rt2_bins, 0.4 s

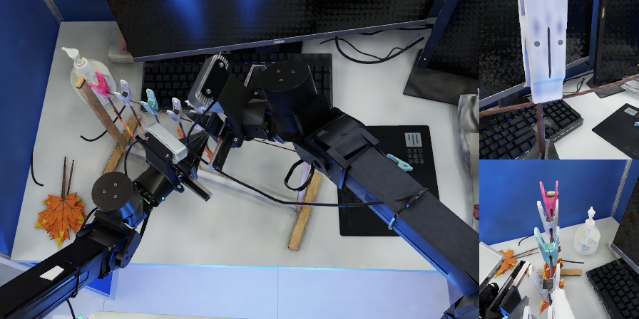R 352 105 333, 29 89 -36, 95 -31 -1, 16. L 354 107 237, 78 -63 -2, -63 -78 0, 2. Camera 7 -19 987, 38 8 -92, 5 -100 -6

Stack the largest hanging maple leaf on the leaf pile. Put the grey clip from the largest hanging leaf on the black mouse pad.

0 128 128 137 128 128 128 255 128 128 128 128 128 128 255
